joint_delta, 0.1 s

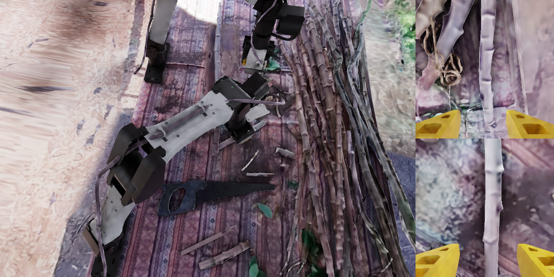R joints 49 132 117 -62 4 12, 338 43 83, 19 13 -97, 60 -80 1, 46. L joints -4 113 93 -69 6 92, 376 288 103, 1 -10 -100, -99 11 -2, 36. Camera 274 -247 729, -4 35 -93, 99 12 0

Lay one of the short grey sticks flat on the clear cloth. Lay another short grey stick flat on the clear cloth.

R492497426567498494499 L483512461537502478499
